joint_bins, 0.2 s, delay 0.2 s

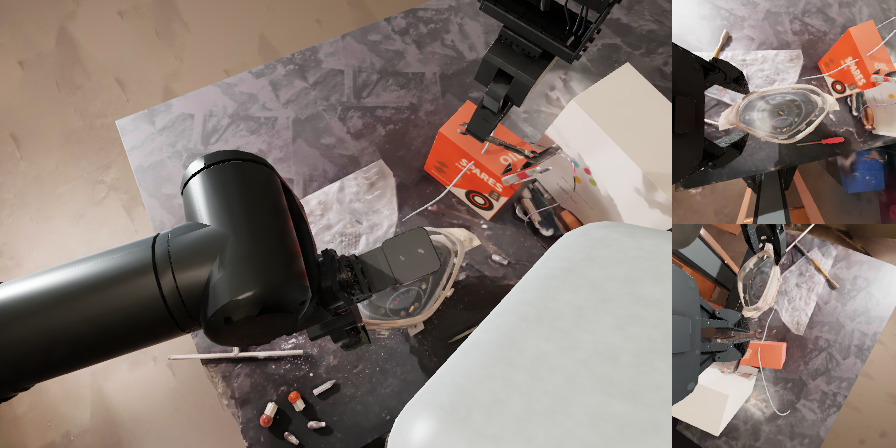R joints -137 -52 130 -106 -173 67 -57, 350 -229 239, -2 0 -100, 40 -92 -1, 12. L joints -89 32 -88 -131 99 78 17, 258 7 111, 3 -27 -96, -99 12 -6, 70. Camera 167 76 772, 28 -15 -95, -47 -88 0

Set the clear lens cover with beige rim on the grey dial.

128 128 128 128 128 128 128 0 130 128 126 128 124 127 127 161
